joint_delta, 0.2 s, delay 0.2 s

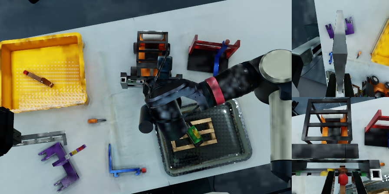R joints -95 -43 83 -119 -42 94 27, 375 -69 209, 54 -13 -83, -23 -97 0, 29. L joints -75 105 -53 -102 118 94 -26, 267 365 325, -28 -18 -94, 96 4 -29, 10. Camera 172 24 992, 20 -4 -98, -19 -98 0

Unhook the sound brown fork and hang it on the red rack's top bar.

R500500500501501499500471 L500500500500500500500490
